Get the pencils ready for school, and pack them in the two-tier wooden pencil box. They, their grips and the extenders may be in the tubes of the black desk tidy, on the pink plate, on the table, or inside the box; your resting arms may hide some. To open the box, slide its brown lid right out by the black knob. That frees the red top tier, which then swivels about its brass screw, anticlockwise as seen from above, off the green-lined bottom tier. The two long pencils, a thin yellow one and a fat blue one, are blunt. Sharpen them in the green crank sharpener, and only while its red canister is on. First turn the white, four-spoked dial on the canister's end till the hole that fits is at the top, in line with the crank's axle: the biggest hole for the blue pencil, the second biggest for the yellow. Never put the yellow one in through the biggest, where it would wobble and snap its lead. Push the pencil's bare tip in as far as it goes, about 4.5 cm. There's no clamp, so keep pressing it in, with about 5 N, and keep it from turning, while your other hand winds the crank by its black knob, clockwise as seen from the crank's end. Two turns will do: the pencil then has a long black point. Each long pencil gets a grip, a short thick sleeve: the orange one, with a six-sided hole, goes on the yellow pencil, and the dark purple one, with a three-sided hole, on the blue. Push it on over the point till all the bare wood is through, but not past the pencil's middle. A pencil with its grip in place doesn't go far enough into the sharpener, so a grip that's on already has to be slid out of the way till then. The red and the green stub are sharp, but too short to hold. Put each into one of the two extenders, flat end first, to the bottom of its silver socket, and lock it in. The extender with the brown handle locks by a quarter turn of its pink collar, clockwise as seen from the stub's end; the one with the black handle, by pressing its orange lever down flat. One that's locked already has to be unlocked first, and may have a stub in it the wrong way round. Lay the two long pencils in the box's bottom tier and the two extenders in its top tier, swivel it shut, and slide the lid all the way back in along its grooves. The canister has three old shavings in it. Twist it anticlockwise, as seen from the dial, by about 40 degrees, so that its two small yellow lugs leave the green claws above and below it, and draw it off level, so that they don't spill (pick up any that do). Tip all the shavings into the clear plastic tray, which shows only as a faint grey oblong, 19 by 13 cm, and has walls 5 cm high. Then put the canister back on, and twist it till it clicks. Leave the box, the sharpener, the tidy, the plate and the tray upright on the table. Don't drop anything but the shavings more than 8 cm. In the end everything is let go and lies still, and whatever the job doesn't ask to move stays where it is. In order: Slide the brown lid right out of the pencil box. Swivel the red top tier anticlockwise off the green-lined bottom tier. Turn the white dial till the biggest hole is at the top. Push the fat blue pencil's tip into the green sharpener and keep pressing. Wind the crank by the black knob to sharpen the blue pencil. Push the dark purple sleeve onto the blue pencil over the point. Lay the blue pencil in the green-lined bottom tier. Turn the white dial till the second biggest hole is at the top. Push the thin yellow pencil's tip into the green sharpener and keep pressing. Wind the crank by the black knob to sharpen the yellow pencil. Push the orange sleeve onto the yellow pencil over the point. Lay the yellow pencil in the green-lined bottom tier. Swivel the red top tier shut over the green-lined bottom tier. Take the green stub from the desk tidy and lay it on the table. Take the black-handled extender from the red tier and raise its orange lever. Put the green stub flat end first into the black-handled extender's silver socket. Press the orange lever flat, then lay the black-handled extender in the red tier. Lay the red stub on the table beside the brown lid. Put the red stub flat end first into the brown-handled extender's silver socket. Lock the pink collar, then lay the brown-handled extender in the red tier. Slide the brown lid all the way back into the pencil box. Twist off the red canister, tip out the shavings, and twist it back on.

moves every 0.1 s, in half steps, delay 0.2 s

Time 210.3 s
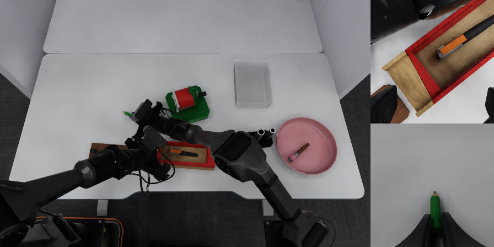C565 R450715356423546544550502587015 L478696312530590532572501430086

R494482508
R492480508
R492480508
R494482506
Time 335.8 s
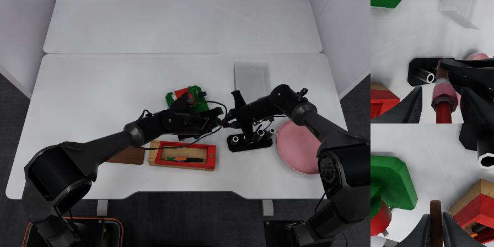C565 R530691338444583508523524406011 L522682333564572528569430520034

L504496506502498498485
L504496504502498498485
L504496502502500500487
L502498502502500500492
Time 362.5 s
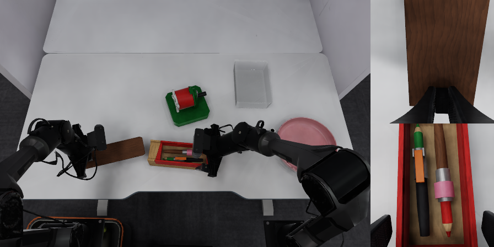C565 R510705315450587506510499599089 L421700313500600504524504403012

R500524498 L501504488
R500522498 L501506488
R500516498 L502504490
R500516498 L502502492
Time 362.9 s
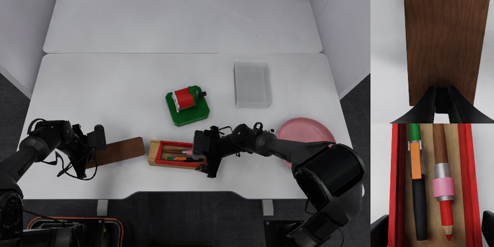C565 R510708315450587506510499599089 L422700312500600503524503403012

R500518498 L502502496
R500516498498500500495
R500510496498498500495
R500506496498498500490
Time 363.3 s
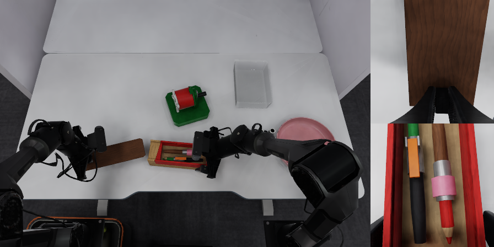C565 R510710315450587506510499599087 L422700311501600502524502403012

R500504496498500500490
R500504496498500500490
R500504496498500500490
R500504498498498500490
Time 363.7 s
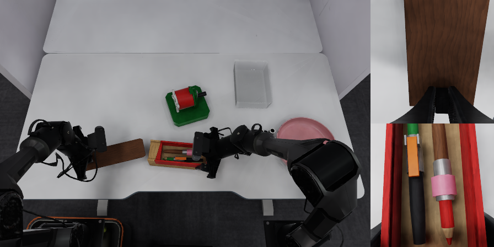C565 R510711314450586505510500599073 L422700311501600502524502403012

R500504500500500500490
R500504500500500500495
R500504500500500500495
R500502500500500498495
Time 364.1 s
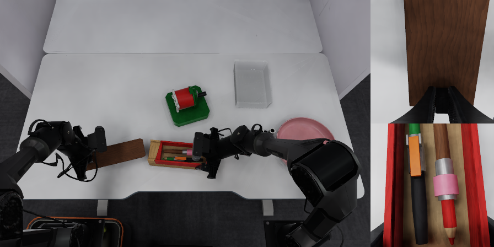C565 R510711314450586505510500599072 L422700311501600502524502403012

R500502500500500498505
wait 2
L504500500
L508500500
L518500499
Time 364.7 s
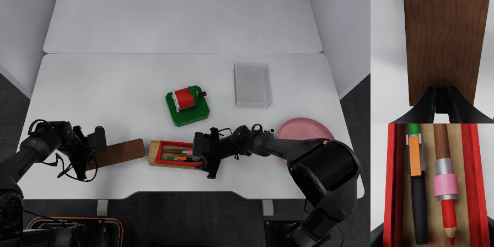C565 R510711314450586505510500600072 L422700311501600502524502403012

L526500499500498502500
L526504499
L520508499
L510514502
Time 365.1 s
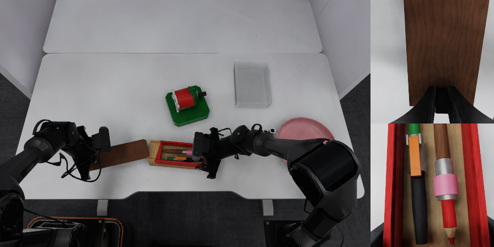C565 R510711314450586505510500600072 L426700311501600502523502403012

L502518504
L498518500
L496514498
L498510494
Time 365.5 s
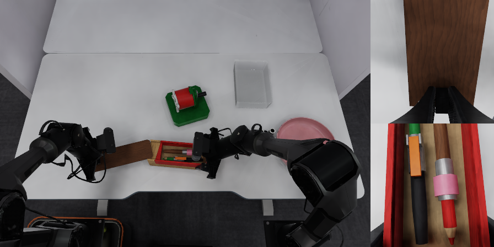C565 R510711314450586505510500600072 L428702310501600501524501403012

L500506490
L502506494502502502500
L504502502500508502500
L501500516500516502500
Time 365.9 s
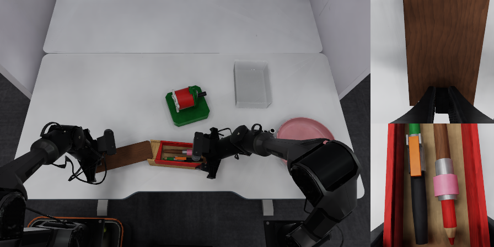C565 R510711314450586505510500600072 L428703309501600502525502403012

L497500528500522502500
L498500538500528502500
L498498540500530502500
L500498542502532502500
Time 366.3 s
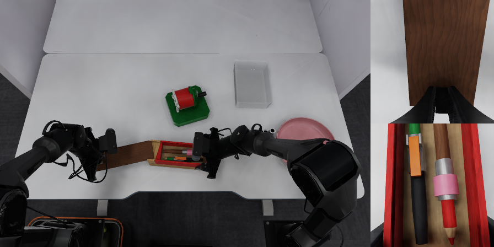C565 R510711314450587505510500600072 L429703312501600502517502402012

L502498542500532502500
L504498532500524502500
L507498530502522500500
L509500526500520500500
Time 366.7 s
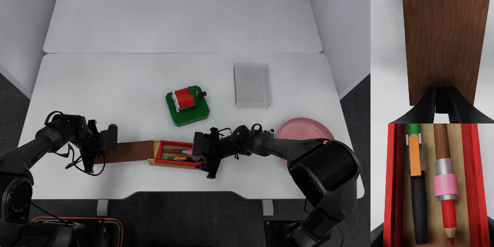C565 R510711314450586505510500599072 L428703318500600502503502400012

L509500526500520500500
L509500520500516500500
L513498515500512500500
L517498513500510500500
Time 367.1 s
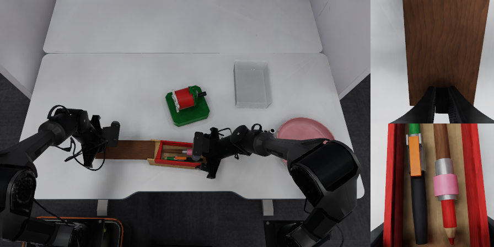C565 R510711314450586505510500599072 L429703321501600502495502400012

L519498511500508500500
L518498509500506500500
L518496507
L514498505
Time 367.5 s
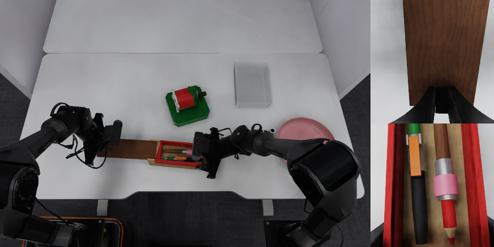C565 R510711314450587505510500599072 L431703323501600502492502400012

L510498506
L508498506
L506498506
L504498504
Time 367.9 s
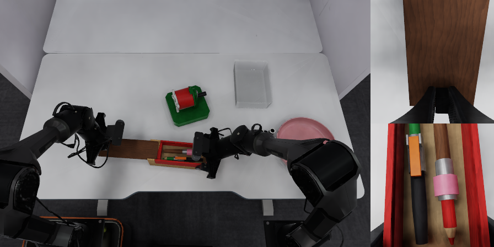C565 R510711314450587505510500599072 L432703323501600502491502400012

L504500504
L504500504
hold
hold
hold
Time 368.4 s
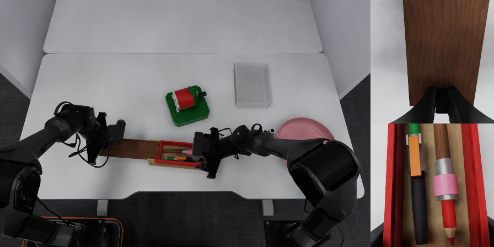C565 R510711314450587505510500599072 L433703323501600502490502401012

hold
L502498502
L508498502
L518498499
L528498499
L536498498
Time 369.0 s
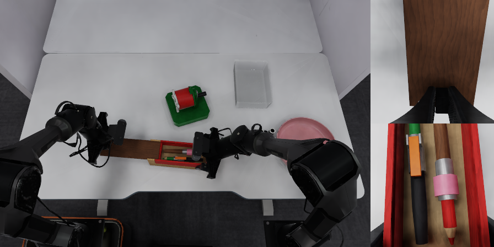C565 R510711314450587505510500599072 L434702323501600502490502401012

L542498498
L550498496
L556498493
L564498493
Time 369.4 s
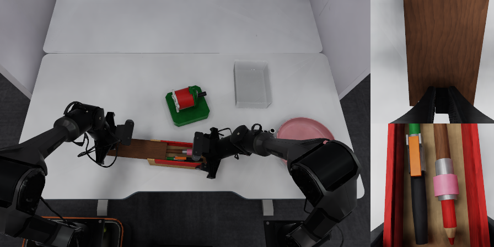C565 R510711314450587505510500599072 L441702323501600502489502401012

L572498493500498498500
L576498492
L576498492
L578496492
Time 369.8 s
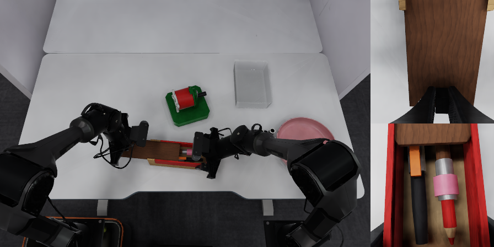C565 R510711315450587505510500599072 L453702322501600502489502401012

L574496492
L550496496
L542496496
L538496498
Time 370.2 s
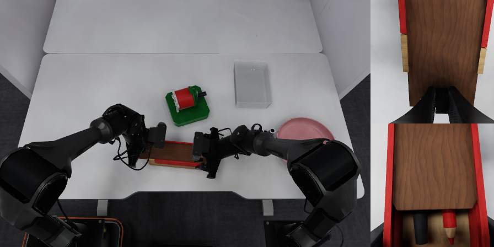C565 R510711315450587505510500599072 L465702320501600502489502401012

L532496498
L528496501
L526496501502498498500
L520496501
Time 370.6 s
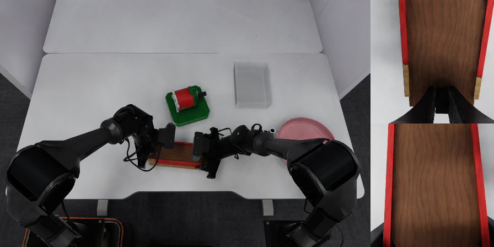C565 R510711315450587505510500599072 L470702320501600502490502401012

L518496501
L518496501
L514496501
L510496502
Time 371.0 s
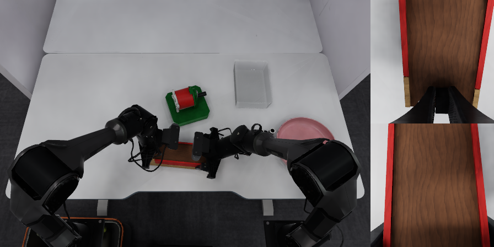C565 R510711315450587505510500599072 L473702319501600502490502401012

L512498501502500500500
L506498502
L500498502
L498498500
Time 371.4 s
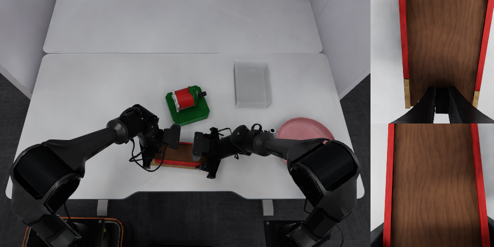C565 R510711315450587505510500599072 L473702319500600501490501401012

L494498502
L494498500
L494498500
L494498500
L494498500
L494498500
L494498500
L496500500
hold
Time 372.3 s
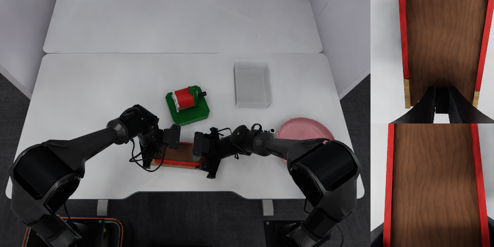C565 R510711315450587505510500599072 L473702319501600502490502401012

hold
hold
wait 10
L498498500500500502514
L500498502500500502508
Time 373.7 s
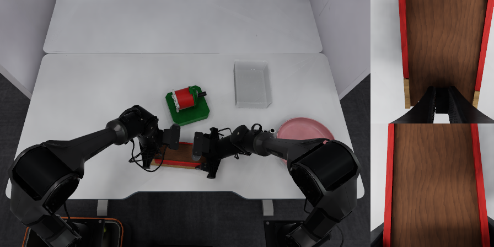C565 R510711315450587505510500599072 L473702319501600502490502401012

L500500500
hold
hold
hold
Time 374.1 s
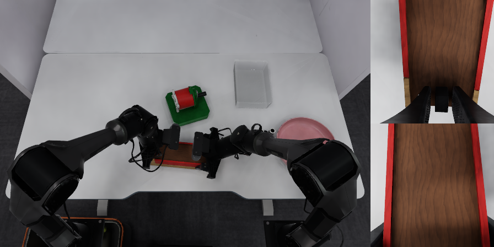C565 R510711315450587505510500599072 L473702319501600502490502401020

hold
R502502498500500500514 L500502502500498500509
R500500498 L500502502500498500509
R500498500500498502496 L500502500500498500505
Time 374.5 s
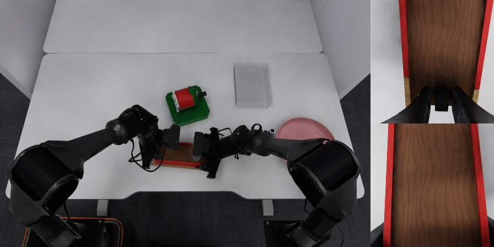C565 R510711315451587505510500599077 L473702319501600502490502401024

R496488500500498504490
R494488500500498504495
R494490500
R496490502
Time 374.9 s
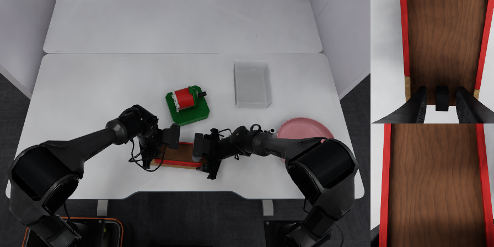C565 R511713314452587505510500600075 L473702320501600502490502400028

R496490502
R496492502500500502511 L500498500
R496494502500500502511 L500496500
R498494502502500500506 L502482500
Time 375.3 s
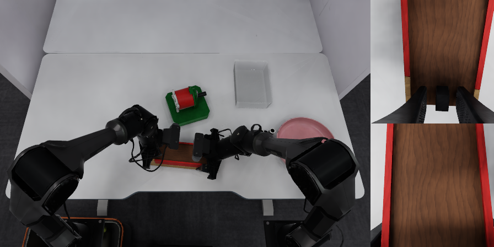C565 R510712314451587504510501600080 L473702320501600502490502400028

R500492504 L504466502
R500474504 L511454512510498500508
R500458502 L517446521520496499508
R512440501500504498500 L528454535534492496513
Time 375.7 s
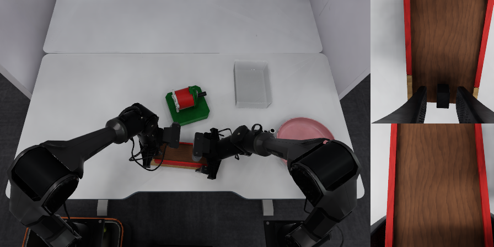C565 R510710314450586505510500599085 L473699320501600503491503400032

R526430503500506498500 L536464546540490496510
R550442502500514498500 L542472550544490496515
R572460505500520498500 L543476552544490494511
R572478501500520496500 L538480542536492494505
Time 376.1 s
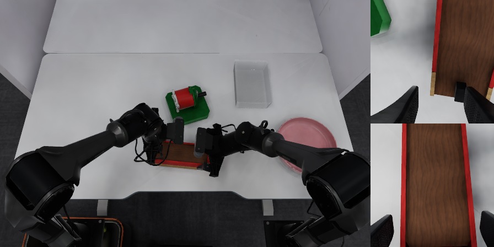C565 R513698314449586507513500599085 L477693327499598521496521402049

R578500496498520496500 L536484540534494494510
R584514496498520496500 L536488540534494496510
R578518496498520498500 L536492538532494496506
R562518497500516498500 L540494544536492496511
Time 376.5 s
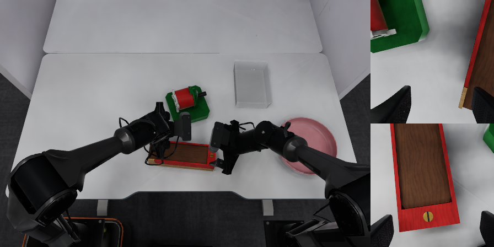C565 R526696315451586513525500597085 L482691334498591540501540409063

R548518498500514498500 L544494550542490494510
R530514499500508498500 L549494556546488494515
R518510501 L551496556548488494511
R510508502 L549496554546490494511
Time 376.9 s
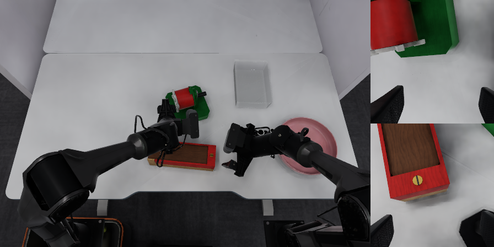C565 R534697314452587515532501595085 L487691342495580559507559420078

R506506502 L542498548542490496506
R506506500 L532496539534492496500
R506506500 L526496531530492499500
R504506502 L521496525524494499500
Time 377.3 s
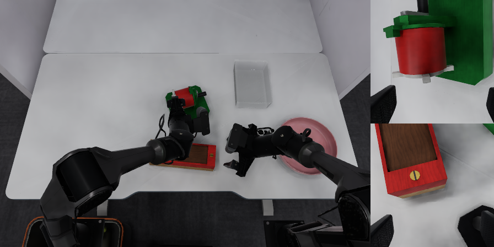C565 R534698314452586516532501595085 L494692350494565576512576436088

R504504502 L519496521522494499500
L517494517518496499500
L515494515516496497500
L510492510512498499500
